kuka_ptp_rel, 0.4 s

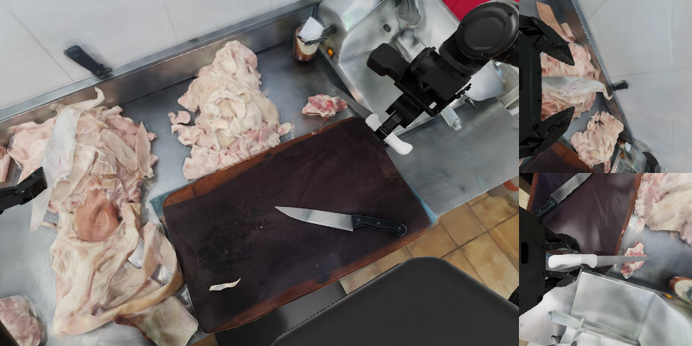R joints 82 -106 -76 -101 -119 72 -32, 376 -397 117, 9 -4 -100, 29 -95 6, 30. L joints -27 35 8 -97 -6 57 -64, 601 378 216, 68 -42 -60, -54 -84 -2, 95. Camera 173 46 807, 32 -15 -94, -42 -91 0

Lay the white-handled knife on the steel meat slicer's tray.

R: PTP_REL {A1 9.87, A2 -7.92, A3 -11.57, A4 19.17, A5 20.68, A6 4.87, A7 20.74}
R: GRIP(0.0)
